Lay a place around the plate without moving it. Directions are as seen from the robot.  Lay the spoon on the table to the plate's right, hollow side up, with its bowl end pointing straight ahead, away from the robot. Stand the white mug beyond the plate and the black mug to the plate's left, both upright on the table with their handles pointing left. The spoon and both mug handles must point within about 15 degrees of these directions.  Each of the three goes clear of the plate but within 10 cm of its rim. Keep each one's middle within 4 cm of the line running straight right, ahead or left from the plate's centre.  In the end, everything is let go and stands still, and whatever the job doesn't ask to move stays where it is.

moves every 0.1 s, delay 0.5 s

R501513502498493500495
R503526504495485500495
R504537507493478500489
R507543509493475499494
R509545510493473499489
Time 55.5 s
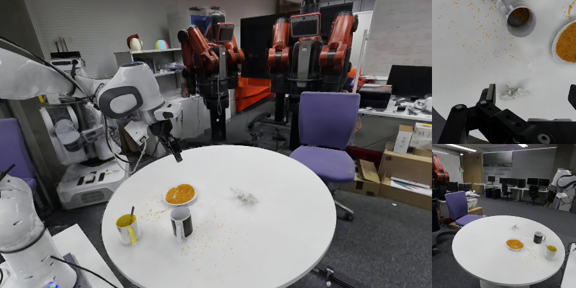C523 R454584430518597517443496582088e343500357

R510545510493473499495
R510544509493472500489
R509543509493472500494
R509543509494472500489
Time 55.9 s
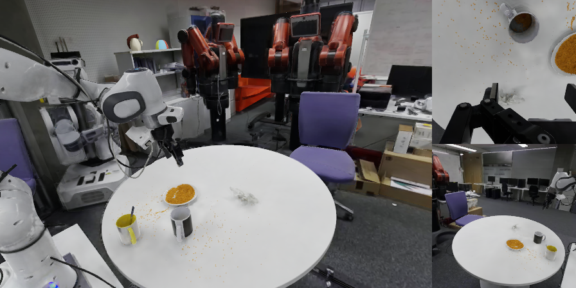C523 R453591430515598515433498574079e345500359

R510542510494472500495
R511542510495472500490
R511542511495472501495
R511541511496473502488
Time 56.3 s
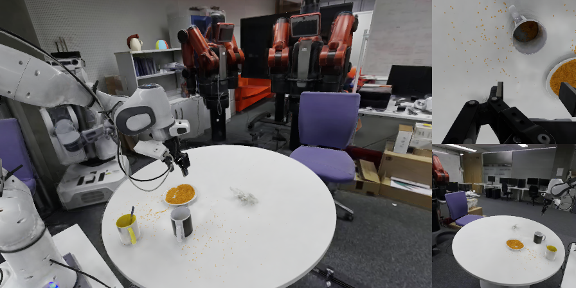C523 R454605432510599511416502555067e354499365

R511542512496473502493
R511539511497474502489
R510535510497477502495
R510529509498481501495
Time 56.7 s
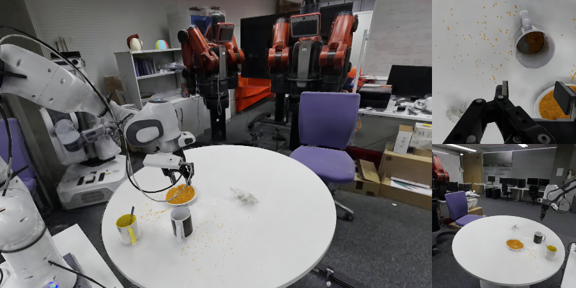C523 R455618433507600507404504529057e361500372

R509518509500487500500
R508514509500489500494
R506511508501490500494
R505510508501490501495
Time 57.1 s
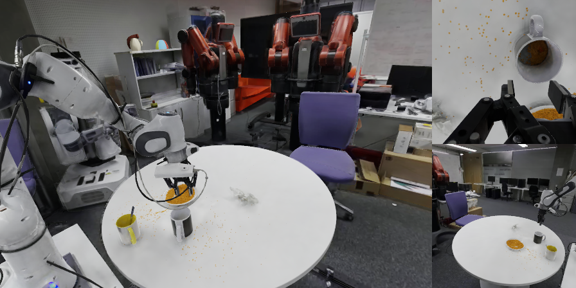C523 R456630435502600503400502503045e369502380

R505510508501491501500
R505510508501492500500
R505510508501493500500
R505509508501493500500
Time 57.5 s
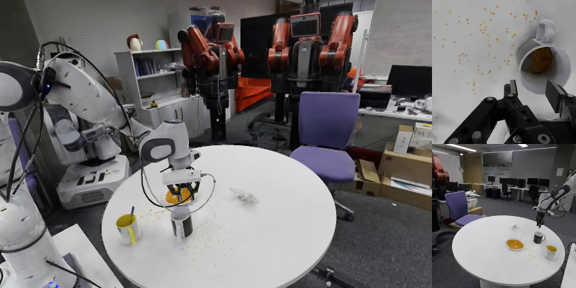C523 R457638435501600500401501489039e374505386

R505508508501494500500
R505504508501496500500
R505502508502497500500
R505500507
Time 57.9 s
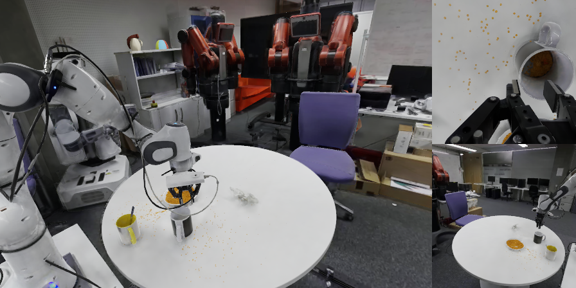C523 R457641435499600499402499481036e376506388

R505499507
R505499506
R505499506
R504499505
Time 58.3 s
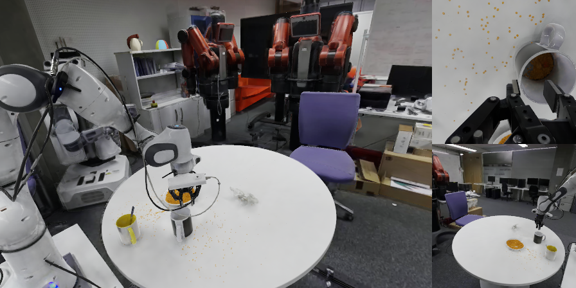C523 R457643435499600498403498477036e377507389

R503500503
R502500501
hold
hold
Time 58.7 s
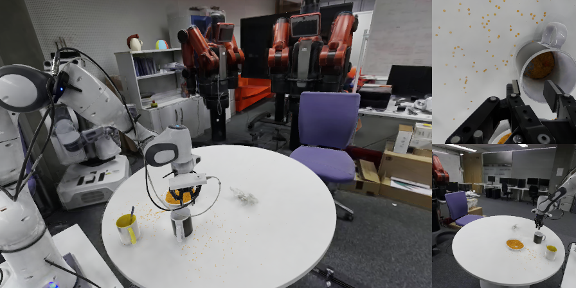C523 R458643436499600499403498476036e377507390

hold
hold
hold
hold
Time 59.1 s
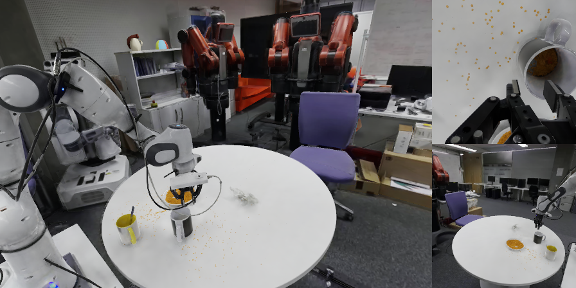C523 R458643437499600500403499475036e378507390

R499515500
R499530499
R499533498
R498542497
R498543498
R498534498
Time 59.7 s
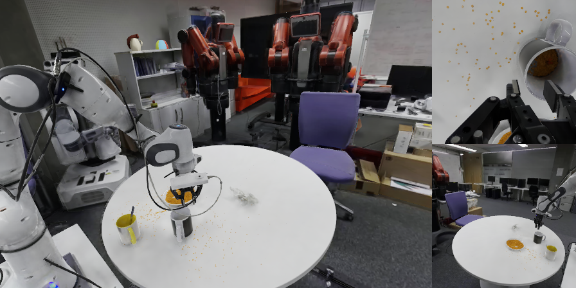C523 R459643437499600500403499475036e378507391

R499521499499500500464
R500509499500500500464
R501500501500500499466
R501497501500500499477
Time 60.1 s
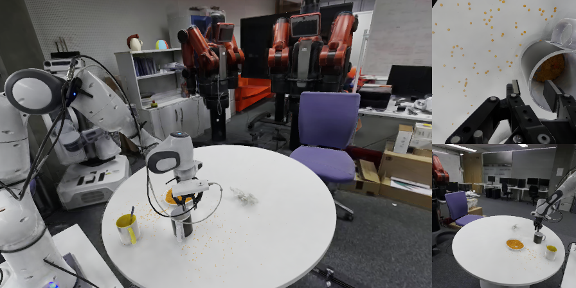C523 R459652437499600500403499475036e382510394

R500497500500500500487
R499498500500500500495
R499498500500500500495
R499498500500500500495
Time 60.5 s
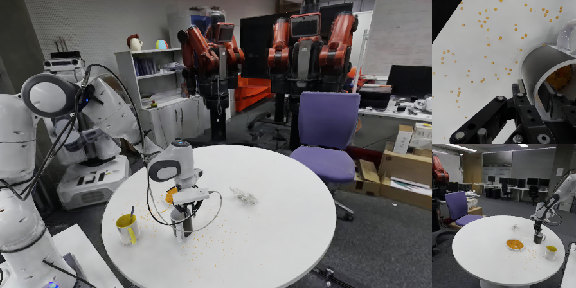C523 R458660436499600500403499475018e386514398

R499498500
R499498500
R499498500
R499498500
R499491500
R499483500
R499467499
R498452499
R497457497
R497467496
R496481495
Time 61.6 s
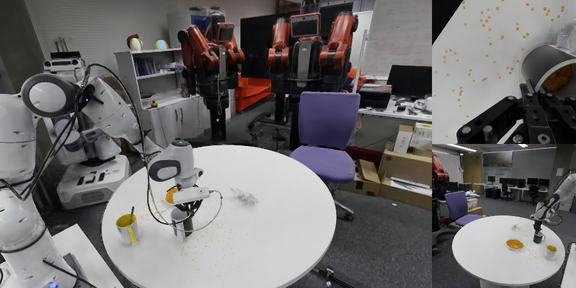C523 R459659437499600500403499475005e385513397

R495493494498502500495
R495498493497502500495
R495498493497502500495
R497497495
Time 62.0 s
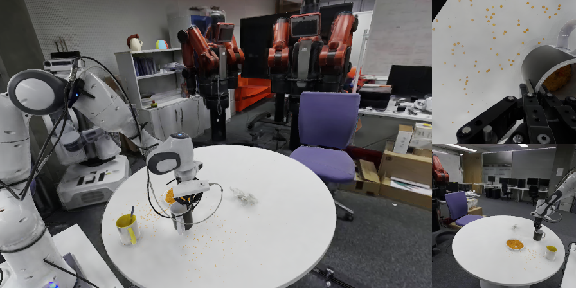C523 R459650438499600502403500474005e382510394

R498496498
R498495500
R499496500
R499498500
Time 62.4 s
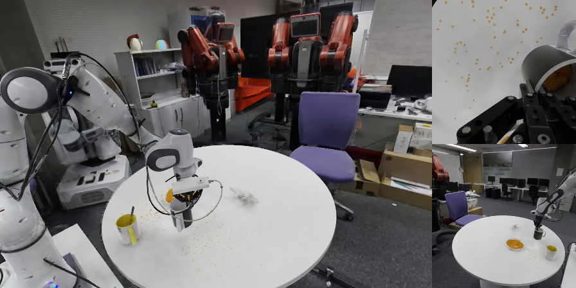C523 R459648437499600501403500475005e380509392

hold
hold
hold
hold
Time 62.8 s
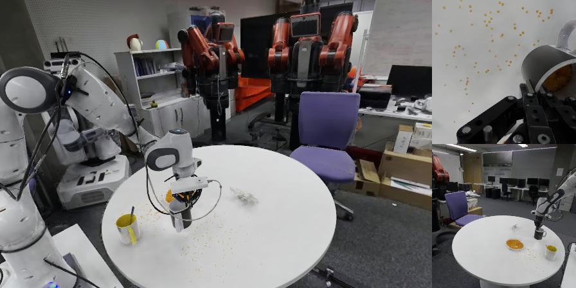C523 R458647437500600500403499476005e380508392

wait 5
R491501509500507500495
R481501517500515500495
R472501525500522500495
R466500528500525500495
R465498529501526500495
R465497527501527499495
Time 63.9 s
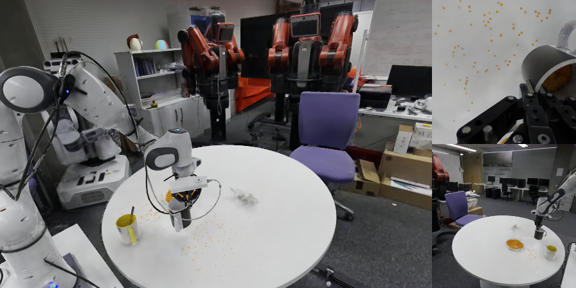C523 R458647437499600500403499477005e379508392

R466497526501528499495
R467497526501528498495
R467497527501528498495
R467498527502528498495
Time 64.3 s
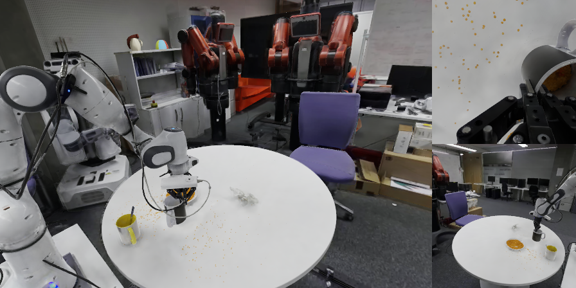C523 R450648443498600499400498497005e377508393

R467498528502527498495
R467498528502527499495
R467498528502527499495
R467498528502528499495
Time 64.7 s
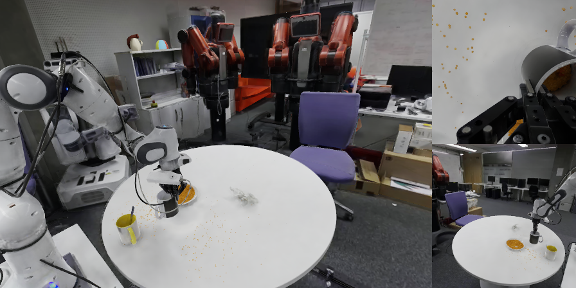C523 R440648452498600498403499524005e373507395

R467498528502528498495
R467498528502528498495
R467498529502528499495
R467498529502528499495
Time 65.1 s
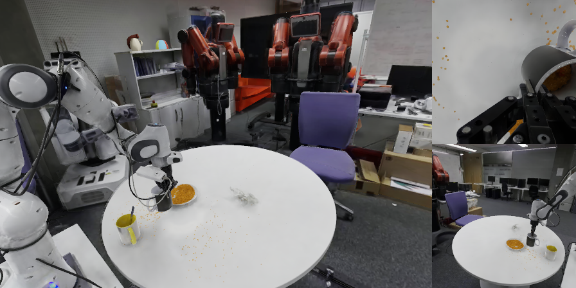C523 R430648460498600498413499550005e370507396

R469498531502528499495
R471498533502528499495
R474498537502528499495
R477500540501528499495
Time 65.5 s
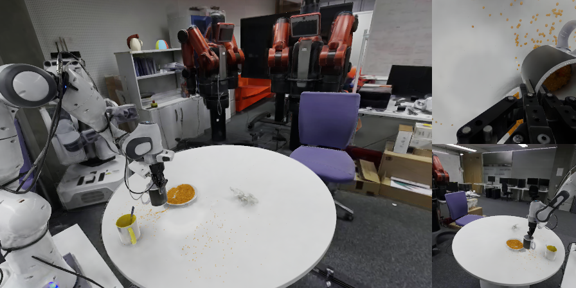C523 R420648468499600499430500572005e367506398

R481502543501528499495
R483504545500527500495
R487506547499527500495
R491507548499528501495
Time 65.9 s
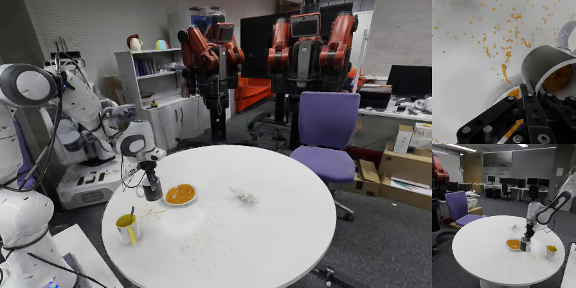C523 R409647476499600499453500588005e364507399

R496508550499528501495
R500508551499528501495
R502510552499529502495
R504511553500529502495
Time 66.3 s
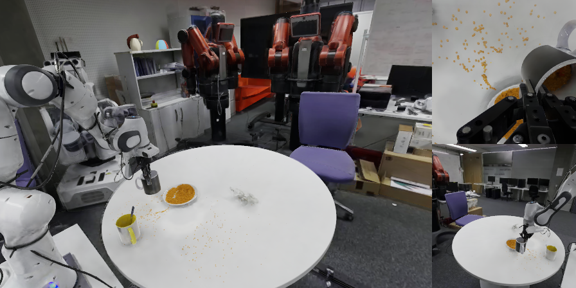C523 R402645486501600501479499598005e362508403

R504518550500528502495
R504523544500525502495
R503525535499521502495
R502527526499515502495
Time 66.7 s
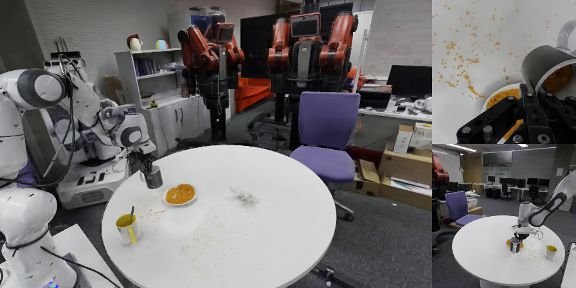C523 R400645498502600501506499600005e362511410

R501526519499511502495
R500524514500508502495
R500521512500506502495
R500519511501505502495
